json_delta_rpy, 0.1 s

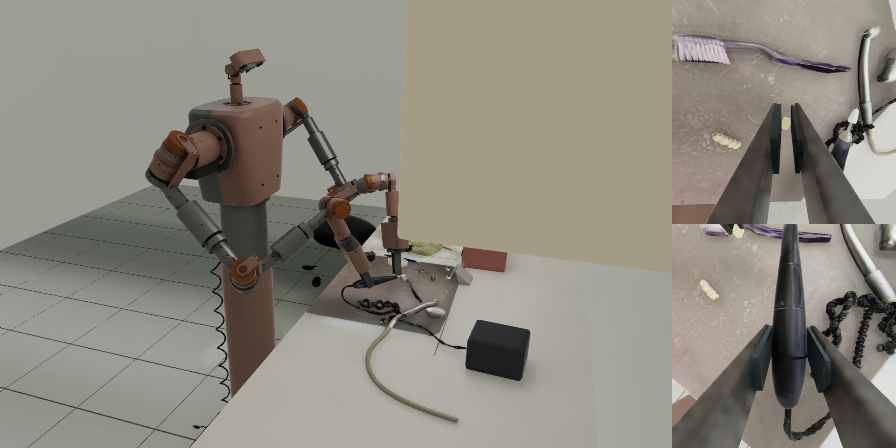R 473 -95 71, 36 27 -89, 61 -80 0, 28. L 534 25 64, 17 -27 -95, 57 -75 32, 7. Camera 941 -1680 859, -32 88 -34, 94 34 0

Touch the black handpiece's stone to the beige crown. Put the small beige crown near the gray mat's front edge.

{"right": {"grip": 0.00}, "left": {"position": {"x": -28.6, "y": 9.3, "z": -4.9}, "rotation": {"roll": 4.1, "pitch": 2.5, "yaw": -0.2}, "grip": 0.00}}
